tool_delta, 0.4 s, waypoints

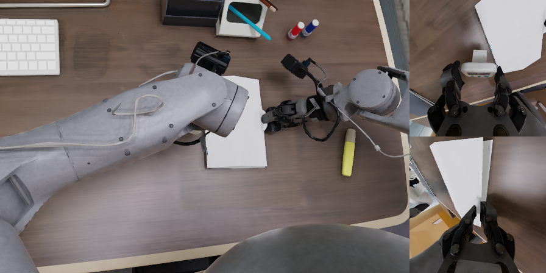R 322 817 239, -64 76 -4, 76 65 5, 8. L 132 746 217, 8 98 19, 93 0 -38, 72. Camera 850, 21 95 22, 98 -21 0

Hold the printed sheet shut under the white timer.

R499514499500500500492 L509512501500500501489
